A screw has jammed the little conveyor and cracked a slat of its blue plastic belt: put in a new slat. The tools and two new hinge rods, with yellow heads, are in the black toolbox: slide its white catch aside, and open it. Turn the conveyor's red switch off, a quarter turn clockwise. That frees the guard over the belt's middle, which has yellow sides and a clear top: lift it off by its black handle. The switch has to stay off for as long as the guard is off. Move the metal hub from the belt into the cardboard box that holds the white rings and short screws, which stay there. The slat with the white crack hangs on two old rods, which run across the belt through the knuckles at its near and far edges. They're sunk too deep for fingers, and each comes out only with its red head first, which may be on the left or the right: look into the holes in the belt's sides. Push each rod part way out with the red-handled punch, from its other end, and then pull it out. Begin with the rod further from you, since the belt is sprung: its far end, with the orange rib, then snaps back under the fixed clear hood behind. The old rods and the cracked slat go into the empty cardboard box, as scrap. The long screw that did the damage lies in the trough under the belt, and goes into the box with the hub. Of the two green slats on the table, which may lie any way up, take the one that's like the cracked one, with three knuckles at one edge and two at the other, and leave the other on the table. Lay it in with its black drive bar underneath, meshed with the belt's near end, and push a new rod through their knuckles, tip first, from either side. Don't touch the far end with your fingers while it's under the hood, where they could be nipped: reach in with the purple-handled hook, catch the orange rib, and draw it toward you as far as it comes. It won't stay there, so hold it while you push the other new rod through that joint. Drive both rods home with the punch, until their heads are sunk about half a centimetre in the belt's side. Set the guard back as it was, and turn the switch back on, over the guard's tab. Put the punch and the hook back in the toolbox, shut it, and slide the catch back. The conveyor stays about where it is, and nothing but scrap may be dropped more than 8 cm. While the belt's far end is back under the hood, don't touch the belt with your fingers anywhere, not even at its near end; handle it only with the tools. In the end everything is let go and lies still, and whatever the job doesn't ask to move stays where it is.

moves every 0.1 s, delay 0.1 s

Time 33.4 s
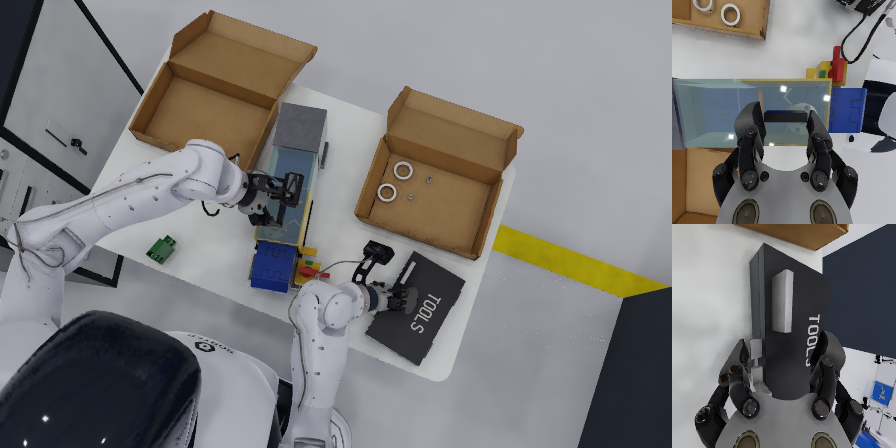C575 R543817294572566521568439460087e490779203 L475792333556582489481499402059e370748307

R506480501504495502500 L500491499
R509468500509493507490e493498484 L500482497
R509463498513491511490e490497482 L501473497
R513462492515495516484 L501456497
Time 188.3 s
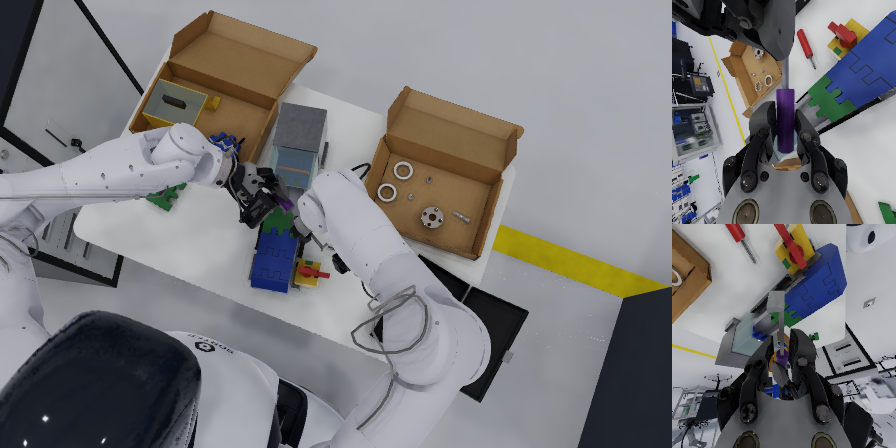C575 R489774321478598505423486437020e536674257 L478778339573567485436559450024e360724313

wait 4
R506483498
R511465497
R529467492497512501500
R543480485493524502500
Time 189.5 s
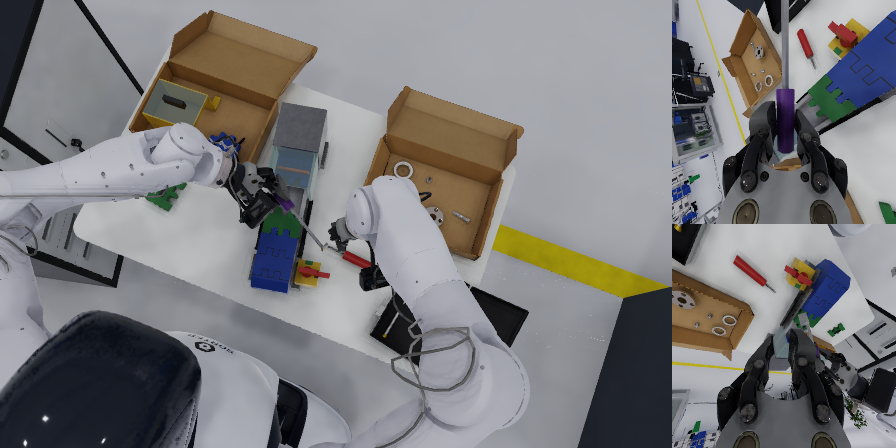C575 R512767313478598500405479476020e547671245 L478777339576563485440560448024e359723313

R537552481491521503500 L487508483479483474490
R537552482491523502500 L489507480478483474490
R536552483491523502500 L489507482476481479490
R537553482491522502500 L490508483474479483490
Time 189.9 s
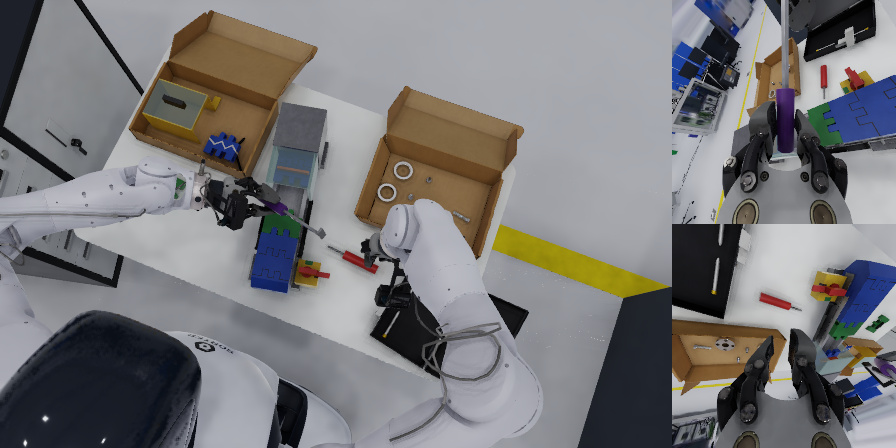C575 R527786307475597497403475508020e555682244 L474778334596528494478558421024e347731304

R540555481492522501500 L491505485473479485490
R543556479492522501500e514541496 L491506484472479487490
R543549479492519501500e513538494 L491506485470479490490e487513480
R541542480493517502500 L491507483468480493490e488511481
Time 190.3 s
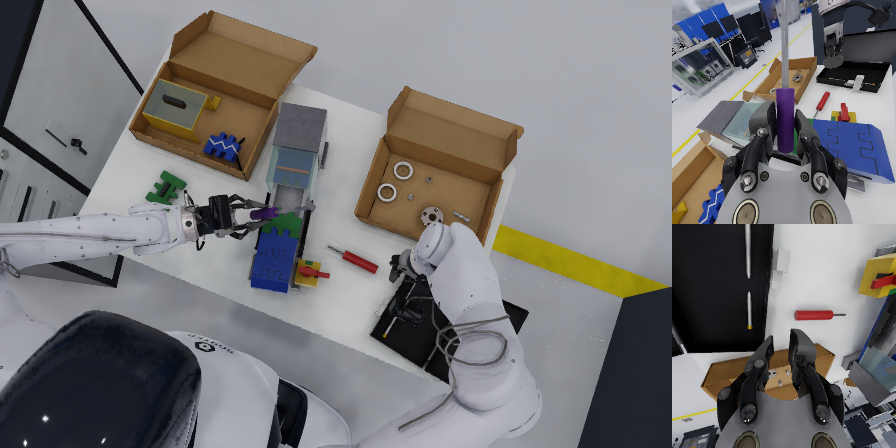C575 R543807300473596494411477539020e559695244 L470780330598510519516524404024e340736296

R523523489497509501500 L491505485468480495490
R508509495499503500500 L492505485468482497490
L492504484466484499490
L492504485465485501490
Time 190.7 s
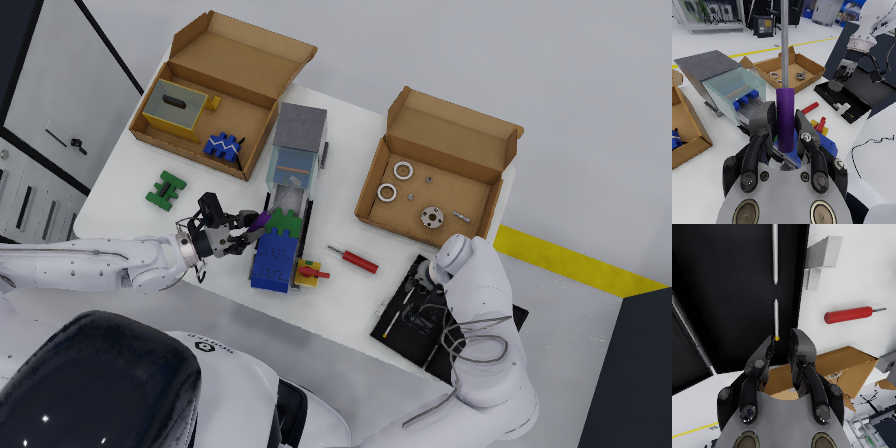C575 R551815296471595493416478550020e561702243 L466782325590518540543478413024e337739290

L492503485465487502490
L492503485465488503490
L492503485465490504490
L493503485465492505490e499501498
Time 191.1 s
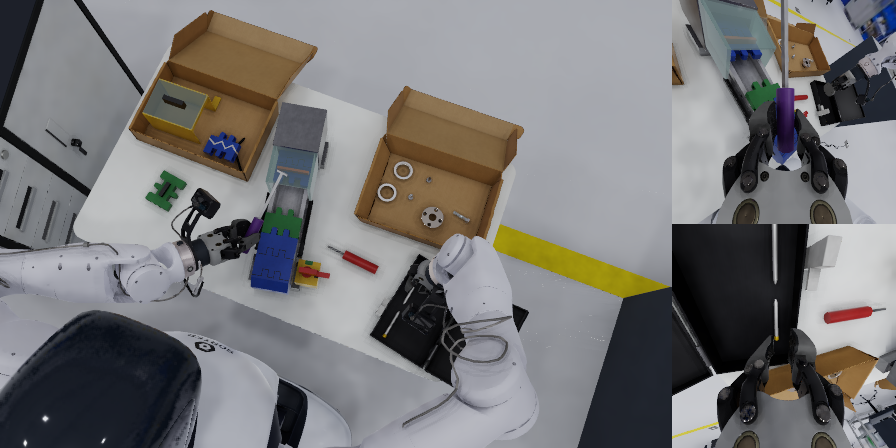C575 R551815296471595493416478550020e561702243 L462785319581543541559442445024e335738288

L495508487469494505490e503506499
L499511487473494504490
L503522488485497503490
L508528489496500501490
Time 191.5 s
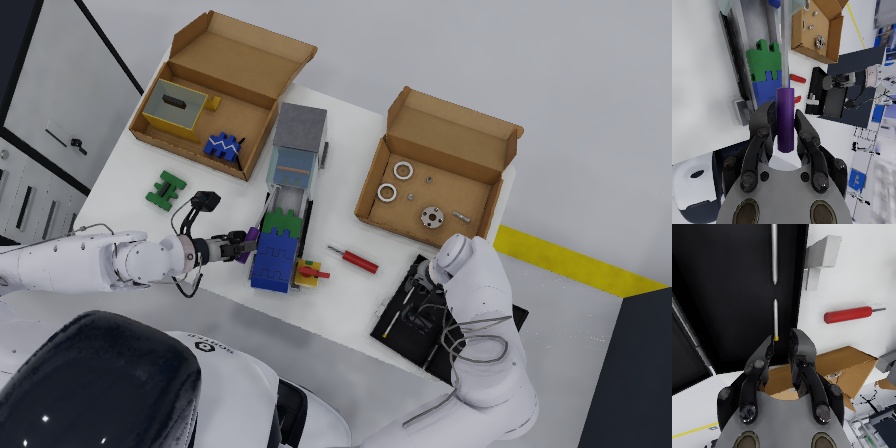C575 R551815296471595493416478550020e561702243 L461788314575561527566429477024e336740288

L504523489
L500511492
L499504496
L500503496
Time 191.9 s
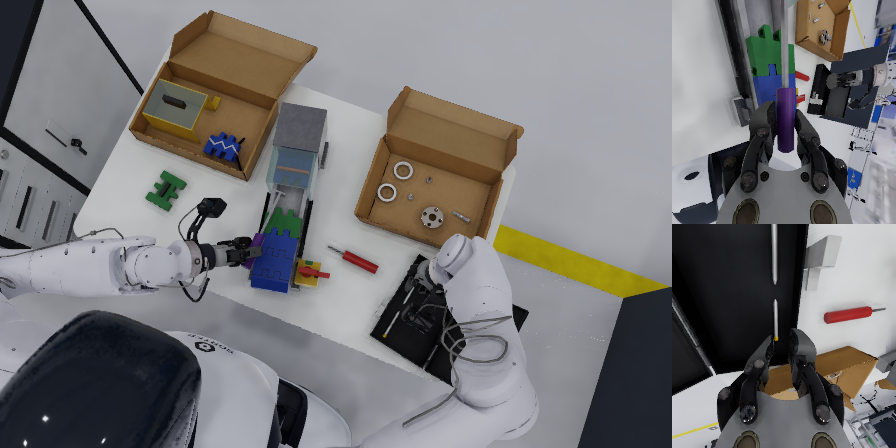C575 R551815296471595493416478550020e561702243 L463793312575561526566428478024e338744288

L500504496
L499504496
L500502498
hold
hold
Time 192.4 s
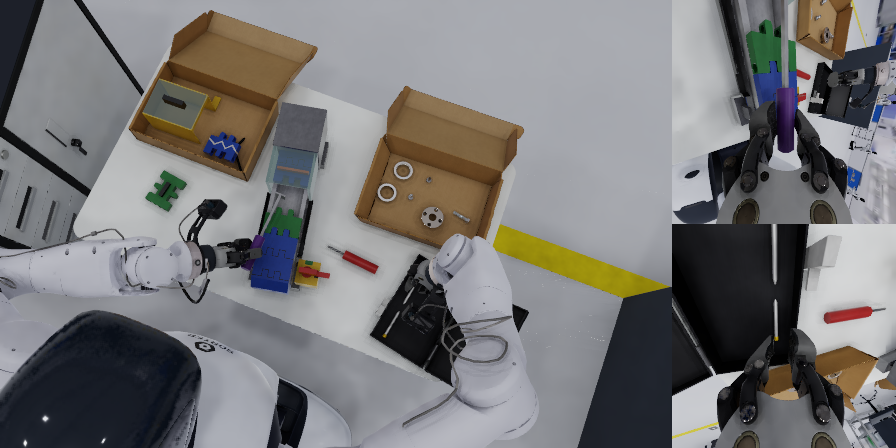C575 R551815296471595493416478550020e561702243 L463794311574562525567429478024e338744288

hold
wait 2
R500515498500500501494
R500530496500501501494
R499530494
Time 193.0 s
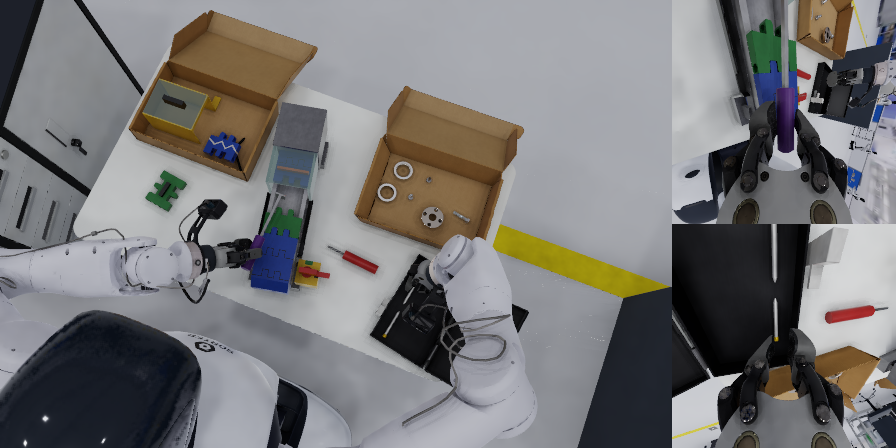C575 R551818296470595494417477550017e561704243 L462794311574562525567429479024e338744288

R499520497
R499509501500500500486
R499503500500500500486
R499500501500499500495
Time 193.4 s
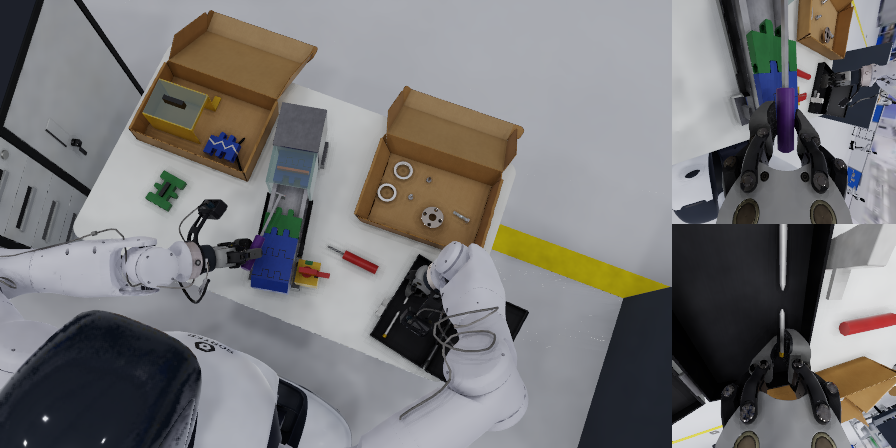C575 R551825295470595494417477551003e560709245 L462794311574562525567429479024e338744288

hold
hold
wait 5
R500500499500500500515
R500499499500500500515
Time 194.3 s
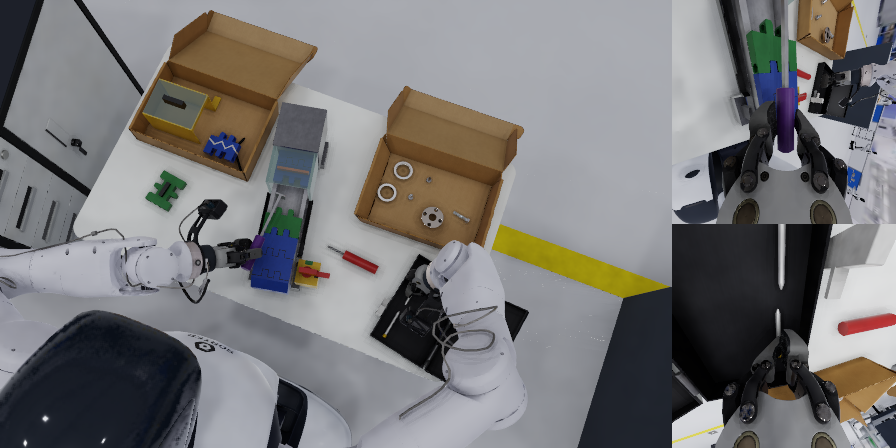C575 R551825296470595493417477550001e560709245 L462794311574562525567429479024e338744288

R503502499499500498513
R505506498497499496500
R505506498498499496487
R504506497499500498486
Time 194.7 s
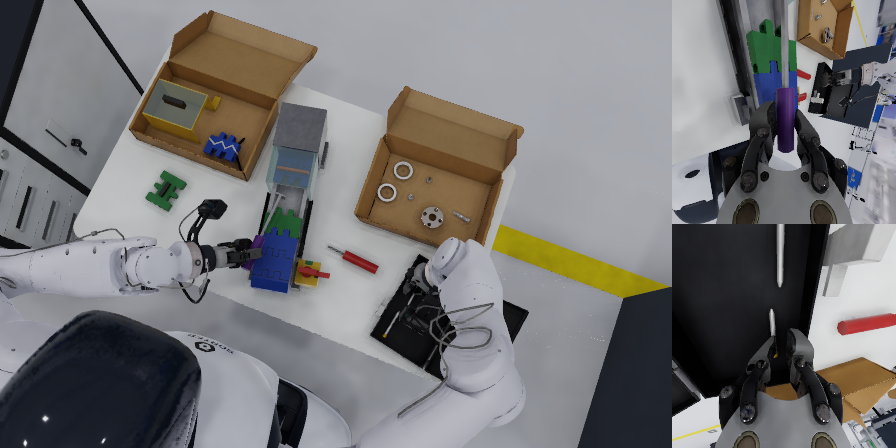C575 R551825296472596492416480550011e559709246 L462794311574562525567429479024e338744288

R501505496499500500494
R500503496
R500503496
R500503496
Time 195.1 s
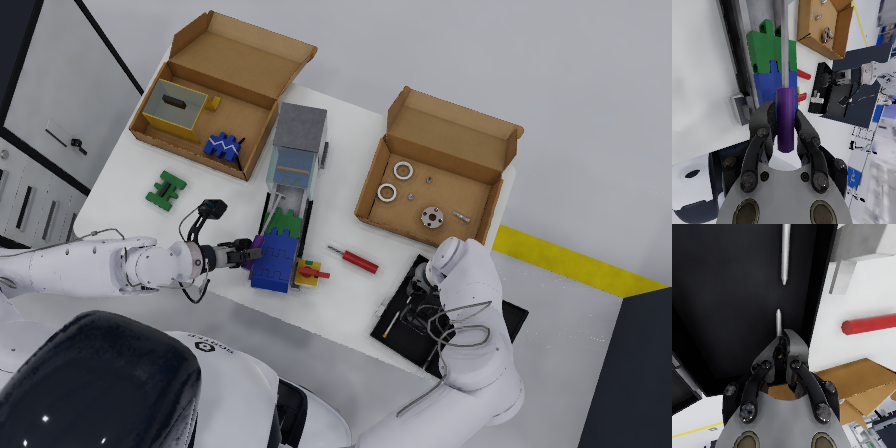C575 R552826296473596492415480549000e559709247 L462794311574562525567429479024e338744288

R500503496
R500504496
R500504496
R500503496
R500503496
R500503496
R500503496
R500503496
R500503496
R500503496
R500503496
R500503496
R500503496
R500501496500500499520
R500499496500500499520
R501500495498500497516
R505502495496501494500
R503504497497500496500
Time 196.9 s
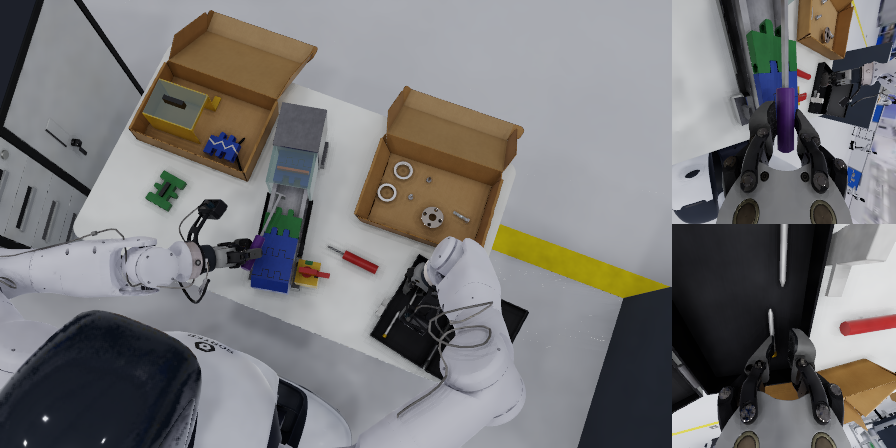C575 R552825296475596491415483550019e559708247 L462794311574562525567429479024e338744288

R502506497
R502507497
R502509497
R501508497
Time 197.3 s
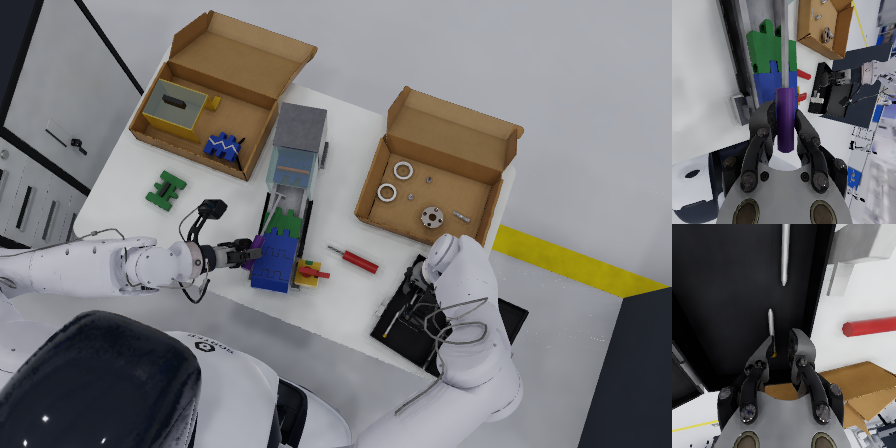C575 R552825296477597489415485550019e558708248 L462794311574562525567429479024e338744288

R501508496
R501508495
R501508495
R501508496
R501508496
R501508495
R501508495
R501508495
R501508495
R501508495
R501508495
R501508495
R501508495
R501508495
R501503497
R500498498
R504492496
R507487495500500501500
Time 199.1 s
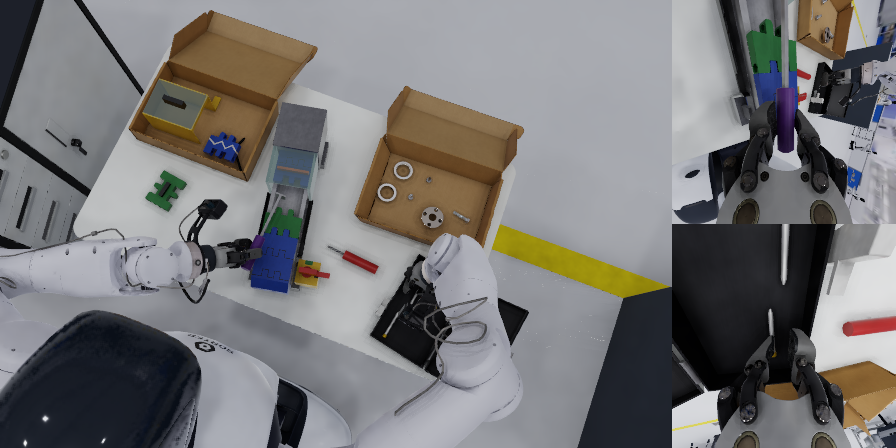C575 R552825296477597489414486550019e558708248 L462794311574562525567429479024e338744288

R508490499
R504495501
R501498500
R502499500
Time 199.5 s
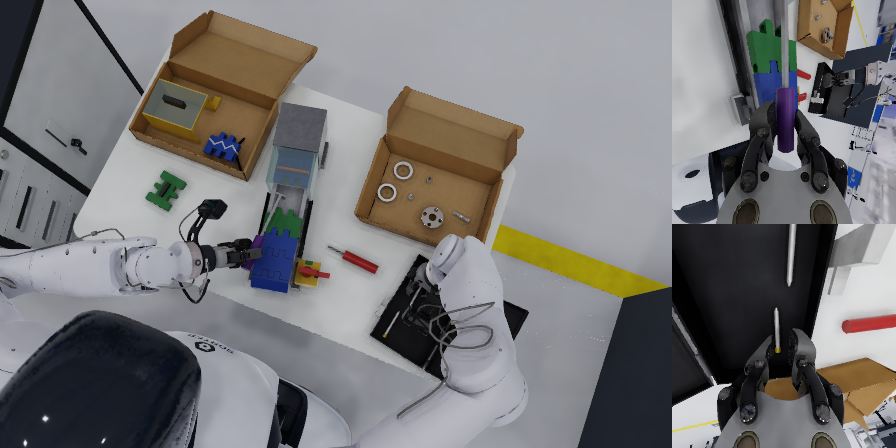C575 R553822295477597489415485550020e558706247 L462794311574562525567429479024e338744288

R502499500
R502499501
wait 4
R505501506497500497500
R509503512494499494500
R509506516493498492500
R509507514492498492500
R505509508495499495500
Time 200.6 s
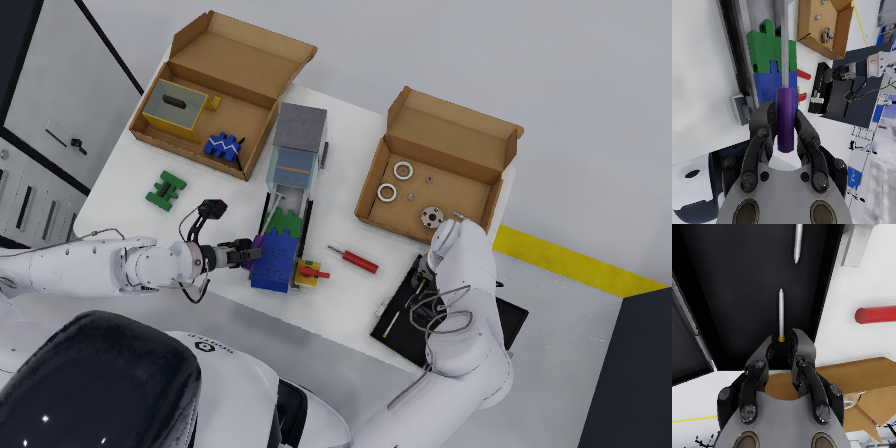C575 R558822300485597481413496550020e554709253 L462794311574562525567429479024e338744288

R500510503
R498511498
R497510499
R497507500
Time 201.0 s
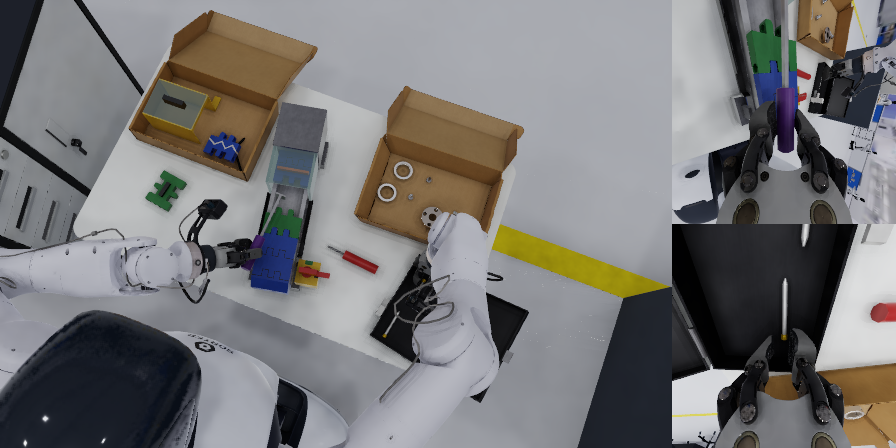C575 R559825301488597478413500550020e550713257 L462794311574562525567429479024e338744288

R497503500
R497502500
R496502500
R496502500
R496502500
R497502500
R497502499
R497502499
R497502499
R497502499
R497502499
R497502499
R497502499
R497502499
R497501499500500501493
R497501500500500501493
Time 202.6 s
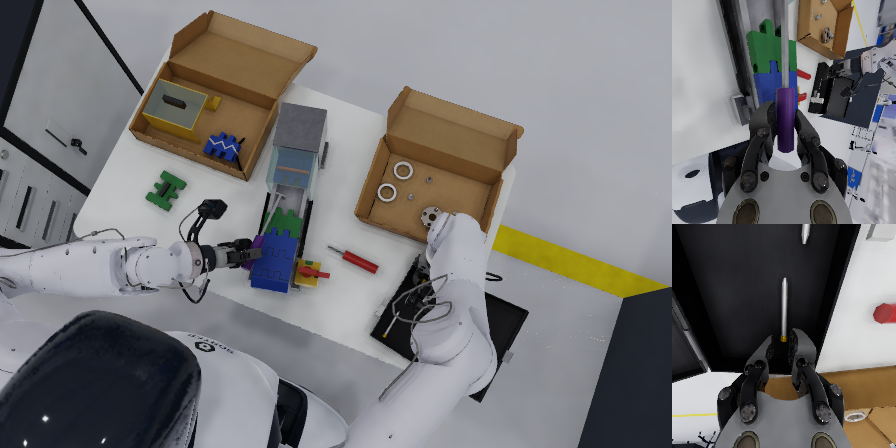C575 R559826301488597479413500550018e550714257 L462794311574562525567429479024e338744288

R497501499500500500484
R499501499500500500487
R500500499500500500494
R500500499500500500494
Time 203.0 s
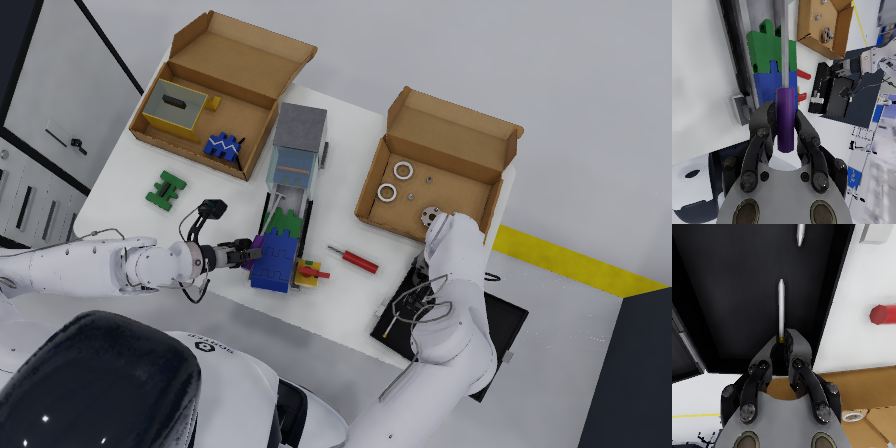C575 R558826301488597479413500549008e550714257 L462794311574562525567429479024e338744288

R501500499500500500494
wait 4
R500492500
R500484500
R500468503
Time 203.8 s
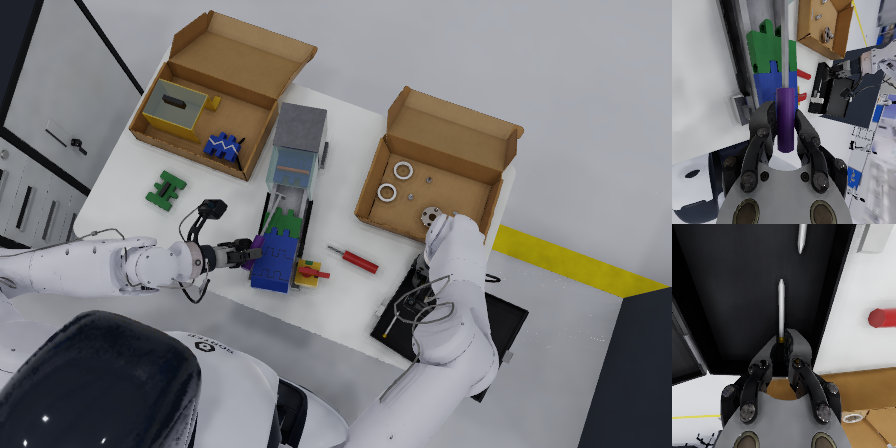C575 R558825300487597478413500549008e551712256 L462794311574562525567429479024e338744288

R500456504
R491458509503512500494
R482466512504523501494
R471475514505529503494
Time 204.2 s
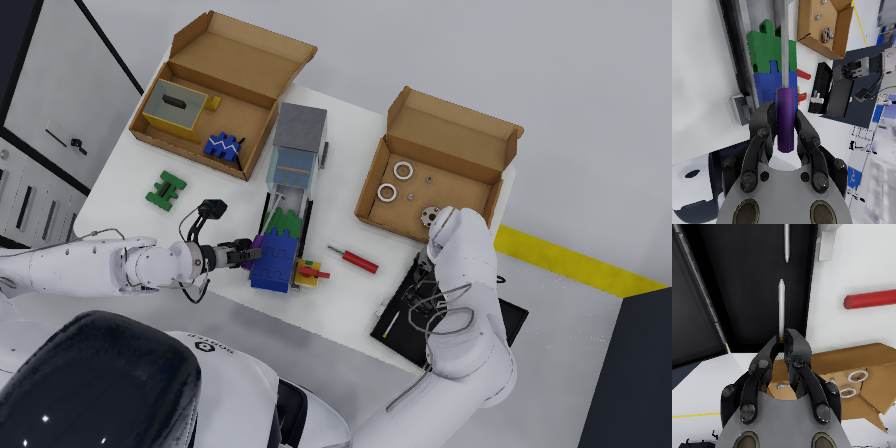C575 R556811301486597481420500560008e554702252 L462794311574562525567429479024e338744288

R467478517506531503494
R462481518507532503494
R459483519507532503494
R456488517506529504494
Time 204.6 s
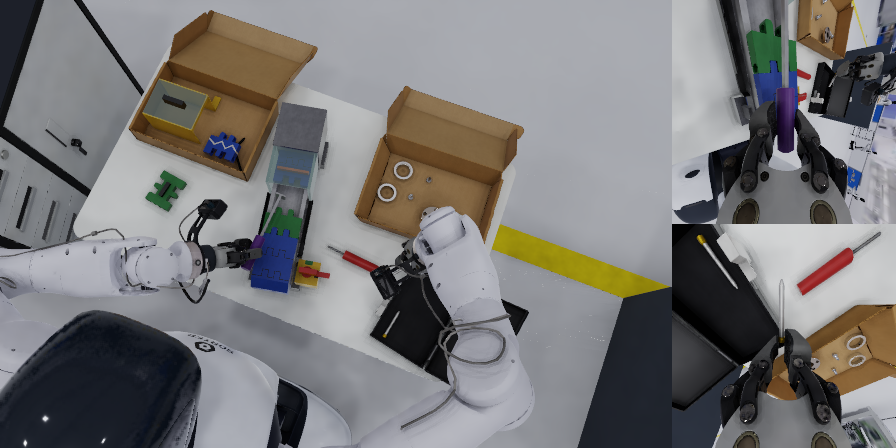C575 R543804307479598497456493590008e559699245 L462794311574562525567429479024e338744288

R454493516504526504494
R450498516504524503494e495501508
R447500518504522503494e489498517
R444503517502520502494
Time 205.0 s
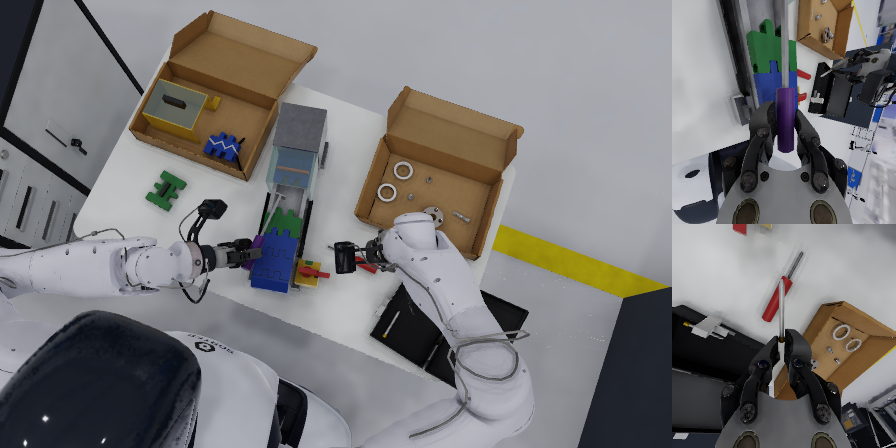C575 R524803314476596514495485599008e561703243 L462794311574562525567429479024e338744288

R442503520503521502494
R450502512501511501494
R463500505
R482499505e494506507
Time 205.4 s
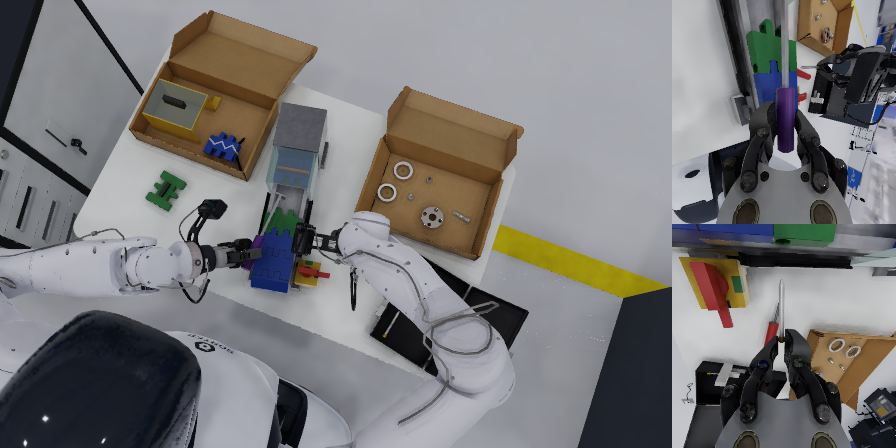C575 R505804319479596521517483597008e555704251 L462794311574562525567429479024e338744288

R492498504e499505501
R499499502
R500498503
R500498502
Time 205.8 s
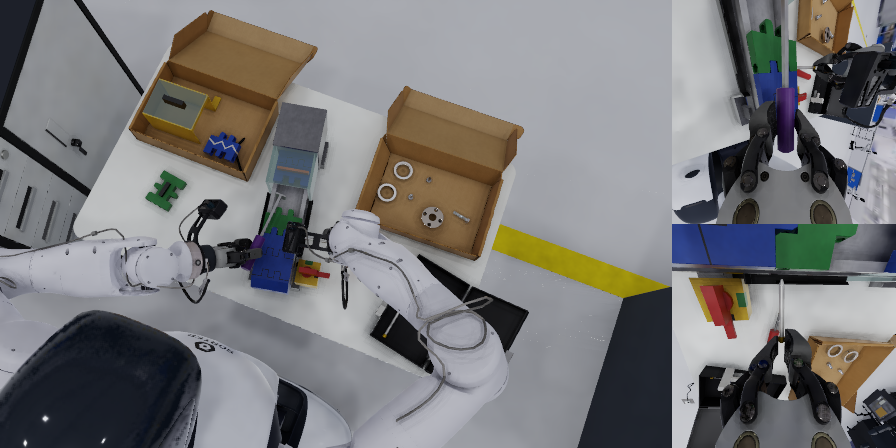C575 R502804320479596521517483597008e554705253 L462794311574562525567429479024e338744288

R500498502
R500499502
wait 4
R496500500
R493500501
R488501502
R486501502
